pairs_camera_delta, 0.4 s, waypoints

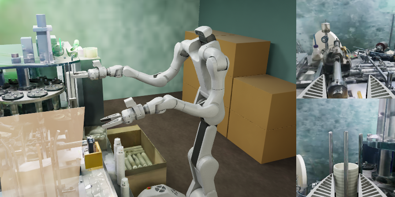R -536 -165 2016, -93 13 -35, -38 -37 85, 42. L -251 141 1607, -94 31 -14, -24 -33 91, 76. Base. Camera 1132, 0 -94 -34

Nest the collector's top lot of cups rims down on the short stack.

R: position x=+2 y=-144 z=-59 rotation rx=+0.5 ry=+0.5 rz=+0.1 grip=-3 | L: position x=-21 y=-54 z=+49 rotation rx=+24.9 ry=-3.2 rz=+6.2 grip=+1 | base forward=+0 left=+0 turn_left=+0.0
